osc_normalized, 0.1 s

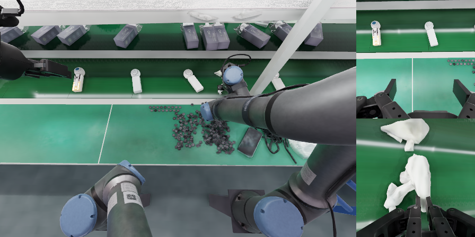R 628 -295 32, 44 -26 -86, -4 -96 26, 9. L 371 360 431, 49 1 -87, -1 -100 -1, 88. Camera 73 -8 761, 44 2 -90, 1 -100 -1

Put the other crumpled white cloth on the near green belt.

[0.001, -0.002, -0.004, 0.000, 0.000, 0.000, 0.13, 0.000, 0.000, 0.000, 0.000, 0.000, 0.000, -1.00]
